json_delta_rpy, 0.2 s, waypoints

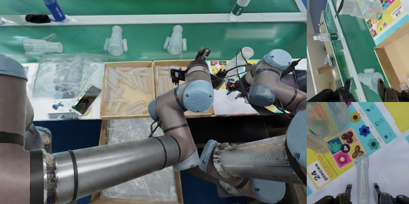R 387 -454 25, 0 0 -100, -55 -83 0, 40. L 469 -213 232, 80 -25 -54, -45 35 -82, 50. Camera 86 -9 757, 35 -3 -94, -4 -100 2

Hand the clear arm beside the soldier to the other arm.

{"right": {"position": {"x": -0.9, "y": 1.0, "z": -2.9}, "rotation": {"roll": 0.0, "pitch": 0.1, "yaw": -0.1}}, "left": {"position": {"x": -3.0, "y": 0.8, "z": 5.0}, "rotation": {"roll": 5.0, "pitch": -1.6, "yaw": -2.0}}}
